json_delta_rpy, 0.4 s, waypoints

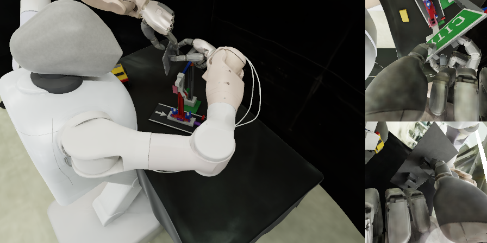R 415 22 375, -67 62 -41, -72 -68 13, 60, tips -54 -63 202, -51 -136 201, -22 -78 97, -3 -80 91, 16 -85 80. L 394 45 407, 22 -3 -98, 71 -68 18, 18, tips -41 83 193, -41 110 194, -25 78 97, -3 80 93, 15 86 83. Camera -18 -594 950, 36 49 -79, 80 -61 -1

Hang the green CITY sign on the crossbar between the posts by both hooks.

{"right": {"position": {"x": 0.0, "y": 0.0, "z": -0.2}, "rotation": {"roll": -0.1, "pitch": 0.1, "yaw": 0.1}, "grip": 0.48, "thumb": {"thumb_x": 0.0, "thumb_y": 0.1, "thumb_z": 0.0}, "index": {"index_x": 0.0, "index_y": -0.1, "index_z": 0.0}}, "left": {"position": {"x": 3.1, "y": 0.3, "z": -16.5}, "grip": 0.20, "thumb": {"thumb_x": 0.0, "thumb_y": 0.1, "thumb_z": 0.0}, "middle": {"middle_x": 0.0, "middle_y": 0.1, "middle_z": -0.1}}}
